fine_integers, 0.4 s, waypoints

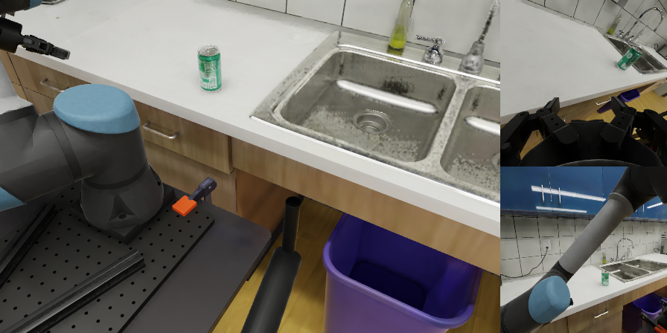R 265 436 65, 62 -60 -51, -42 -80 42, 84. Camera -345 -482 586, 63 37 -68, 51 -86 0
26513,43588,6473,22958,-2915,10486,8441

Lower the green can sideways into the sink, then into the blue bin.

35373,28809,9468,22846,-7506,10897,8456
